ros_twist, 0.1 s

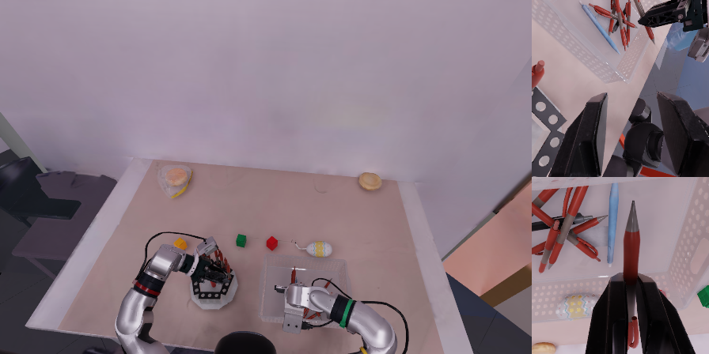R 283 -99 120, 34 3 -94, 7 100 6, 8. L 293 102 199, -3 -83 -56, -67 -39 63, 36. Camera -46 -31 991, 68 3 -73, 6 -100 1

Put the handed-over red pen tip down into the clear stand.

right_twist: {linear: {x: -0.055, y: 0.059, z: 0.034}, angular: {x: -0.08, y: -0.22, z: 0.65}}
right_gripper: {position: 0.000}
left_twist: {linear: {x: -0.033, y: -0.087, z: -0.024}, angular: {x: -0.34, y: 0.42, z: -0.12}}
left_gripper: {position: 0.036}
